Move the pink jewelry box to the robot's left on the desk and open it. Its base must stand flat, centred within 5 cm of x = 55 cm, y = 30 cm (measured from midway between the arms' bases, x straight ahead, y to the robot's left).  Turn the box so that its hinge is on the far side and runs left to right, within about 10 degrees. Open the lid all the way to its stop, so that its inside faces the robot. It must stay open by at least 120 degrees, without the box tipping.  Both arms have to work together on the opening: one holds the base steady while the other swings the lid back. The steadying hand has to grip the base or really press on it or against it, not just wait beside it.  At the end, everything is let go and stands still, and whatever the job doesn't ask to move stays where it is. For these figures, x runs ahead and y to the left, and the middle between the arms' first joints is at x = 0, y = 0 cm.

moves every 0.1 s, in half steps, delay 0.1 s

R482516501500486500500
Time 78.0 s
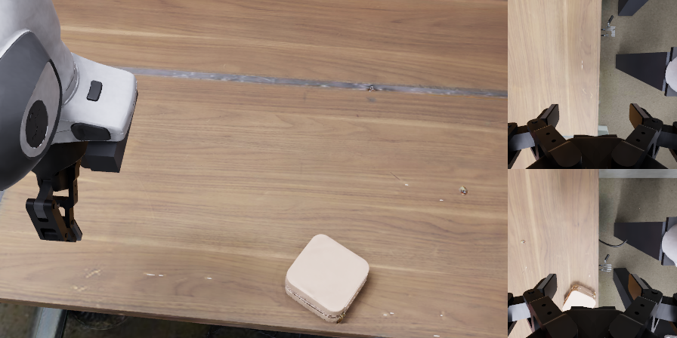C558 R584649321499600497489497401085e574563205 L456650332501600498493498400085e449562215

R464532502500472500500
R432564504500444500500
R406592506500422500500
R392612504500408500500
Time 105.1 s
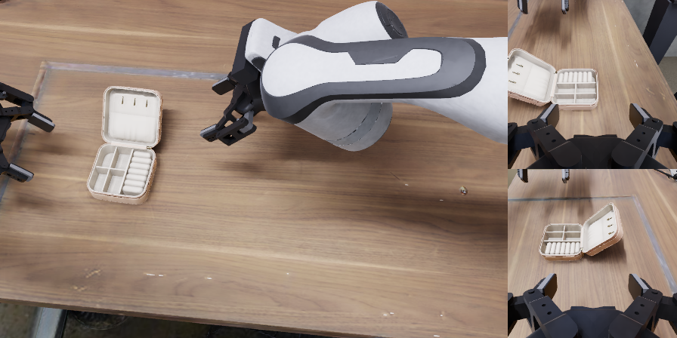C558 R485693396428569511515500599085e595600311 L423694377575565488485499401085e431581307

hold
hold
hold
hold
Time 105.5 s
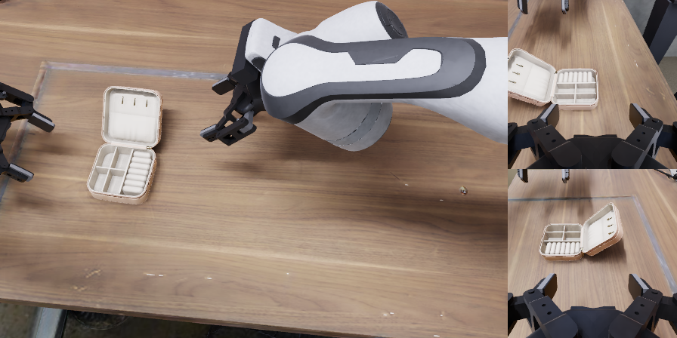C558 R485693396428569511515500599085e595600311 L423694377575565488485499401085e431581307

hold
hold
hold
hold
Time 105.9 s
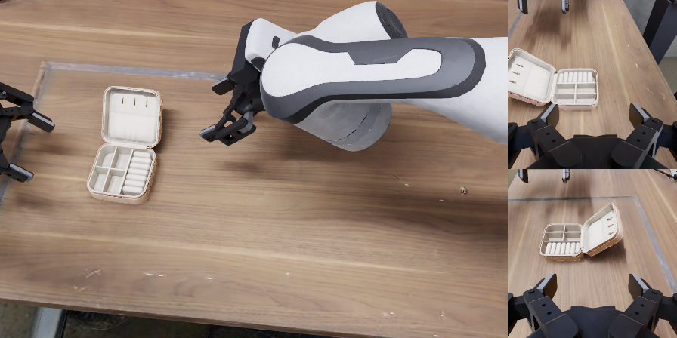C558 R484693396428569511515500599085e595600311 L423694377575565488485499401085e431581307

done
